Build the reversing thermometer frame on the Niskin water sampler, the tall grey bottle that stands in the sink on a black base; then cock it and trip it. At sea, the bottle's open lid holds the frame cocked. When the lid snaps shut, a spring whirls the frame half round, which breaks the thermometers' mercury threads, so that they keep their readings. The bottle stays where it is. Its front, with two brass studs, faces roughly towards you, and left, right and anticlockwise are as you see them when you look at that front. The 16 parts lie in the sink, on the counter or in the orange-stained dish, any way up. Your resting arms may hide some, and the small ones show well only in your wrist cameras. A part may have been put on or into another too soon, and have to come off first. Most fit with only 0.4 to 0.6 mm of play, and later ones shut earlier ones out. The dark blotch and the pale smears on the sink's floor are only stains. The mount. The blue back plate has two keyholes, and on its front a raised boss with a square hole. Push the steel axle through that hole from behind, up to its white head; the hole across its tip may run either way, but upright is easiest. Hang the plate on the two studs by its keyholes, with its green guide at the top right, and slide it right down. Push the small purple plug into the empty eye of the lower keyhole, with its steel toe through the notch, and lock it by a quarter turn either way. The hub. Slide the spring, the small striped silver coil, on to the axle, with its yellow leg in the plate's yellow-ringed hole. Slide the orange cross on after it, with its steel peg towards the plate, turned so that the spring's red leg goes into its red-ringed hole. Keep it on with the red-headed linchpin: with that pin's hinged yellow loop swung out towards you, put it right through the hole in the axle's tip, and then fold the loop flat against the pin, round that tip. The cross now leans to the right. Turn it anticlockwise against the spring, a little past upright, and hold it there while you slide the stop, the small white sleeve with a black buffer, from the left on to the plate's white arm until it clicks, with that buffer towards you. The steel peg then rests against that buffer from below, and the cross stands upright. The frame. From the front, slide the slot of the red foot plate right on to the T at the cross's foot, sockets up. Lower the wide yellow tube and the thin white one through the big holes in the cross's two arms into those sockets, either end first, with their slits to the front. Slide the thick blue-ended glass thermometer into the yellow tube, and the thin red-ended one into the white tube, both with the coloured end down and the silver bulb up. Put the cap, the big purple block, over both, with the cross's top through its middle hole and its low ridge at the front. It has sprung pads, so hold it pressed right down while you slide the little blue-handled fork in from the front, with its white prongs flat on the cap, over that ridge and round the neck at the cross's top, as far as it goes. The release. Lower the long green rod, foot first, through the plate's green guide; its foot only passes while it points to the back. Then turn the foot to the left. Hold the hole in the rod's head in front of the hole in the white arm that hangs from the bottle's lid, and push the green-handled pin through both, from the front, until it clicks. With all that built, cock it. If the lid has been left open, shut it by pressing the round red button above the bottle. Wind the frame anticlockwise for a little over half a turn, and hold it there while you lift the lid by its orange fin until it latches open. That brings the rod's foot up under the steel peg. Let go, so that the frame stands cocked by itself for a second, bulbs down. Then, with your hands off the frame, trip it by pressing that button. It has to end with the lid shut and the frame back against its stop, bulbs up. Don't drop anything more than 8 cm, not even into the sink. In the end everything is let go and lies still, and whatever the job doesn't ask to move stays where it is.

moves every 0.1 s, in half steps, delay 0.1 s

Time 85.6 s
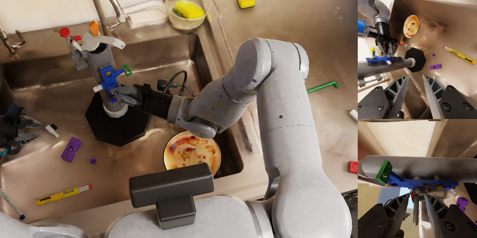C564 R457718376404499527500600502029e545647350 L415708343547579540452560436029e414595277

R557502487
R551498490494506501500
R551496486488510505500
R539496489477516508500
R522494496471520510500
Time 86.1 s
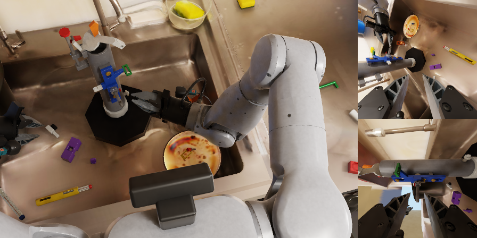C564 R471718372406500535496599490029e554645350 L415708343547579540452560436029e414595277

R505486494471520512500
R498484496471520510500e545504496
R494484497469520511500e547508496
R498482502469522511500
R494486497471520512500
